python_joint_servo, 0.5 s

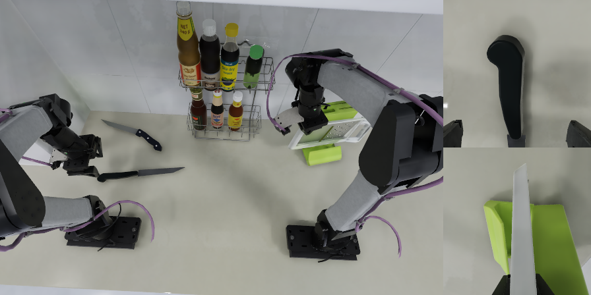R joints 16 100 82 -77 15 -88, 298 -270 154, -1 -27 -96, 97 24 -8, 10. L joints 23 74 44 -62 6 -75, 174 364 89, 1 -11 -99, 99 13 0, 61. Camera -110 -12 716, 51 0 -86, 4 -100 3
right.servo_j([0.278, 1.749, 1.438, -1.348, 0.256, -1.538])
right.gripper.move(0.010)
left.servo_j([0.404, 1.295, 0.766, -1.077, 0.108, -1.300])
left.gripper.move(0.061)

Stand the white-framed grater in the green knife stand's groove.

right.servo_j([0.276, 1.794, 1.404, -1.324, 0.248, -1.541])
right.gripper.move(0.000)
